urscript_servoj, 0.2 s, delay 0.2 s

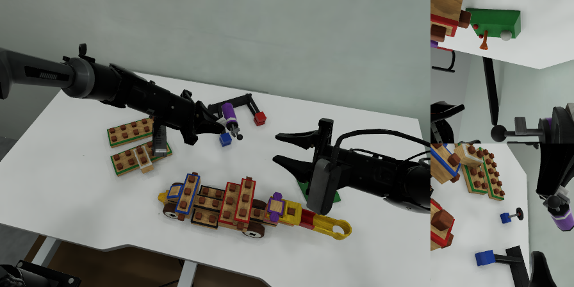R joints 7 107 -38 -72 -62 -37, 325 -88 219, 36 88 -31, 54 8 84, 40. L joints -11 113 -62 -81 47 -65, 370 48 196, 21 -80 -56, 93 34 -14, 7. Camera 21 -22 643, 56 12 -82, 21 -98 0
servoj([0.1260, 1.8609, -0.6657, -1.2543, -1.0783, -0.6527]) # right
rq_move(154) # right
servoj([-0.1928, 1.9672, -1.0808, -1.4089, 0.8175, -1.1379]) # left
rq_move(238) # left

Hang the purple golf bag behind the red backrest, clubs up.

servoj([0.1341, 1.8834, -0.6875, -1.2537, -1.1051, -0.6476]) # right
rq_move(156) # right
servoj([-0.2478, 2.0276, -1.0920, -1.4787, 0.9584, -1.2814]) # left
rq_move(255) # left
